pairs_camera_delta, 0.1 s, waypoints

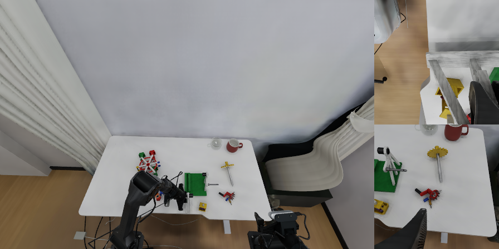R 349 385 678, -6 -13 99, 100 -6 6, 100. L -8 459 963, 41 61 68, -1 -74 67, 11. Camera 1103, 2 -66 -75

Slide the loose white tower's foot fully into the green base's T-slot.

R: position x=+0 y=+0 z=+0 rotation rx=+0.0 ry=+0.1 rz=+0.0 | L: position x=-2 y=+0 z=+3 rotation rx=+0.3 ry=-0.7 rz=+1.0 grip=-11
